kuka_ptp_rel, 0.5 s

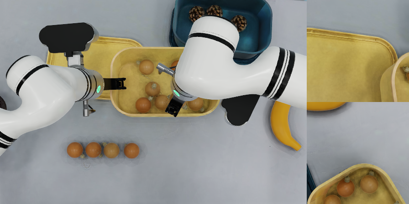R joints 79 95 45 76 70 -85 8, 353 -66 150, 11 0 -99, -88 47 -9, 36. L joints -41 -111 109 81 145 75 -224, 403 71 89, 30 -25 -92, -3 -97 25, 4. Camera 154 15 857, 26 -4 -96, -1 -100 4

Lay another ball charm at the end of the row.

R: PTP_REL {A1 -1.98, A2 13.46, A3 -9.99, A4 8.62, A5 -11.69, A6 1.68, A7 0.00}
R: GRIP(15.1)
L: GRIP(0.0)
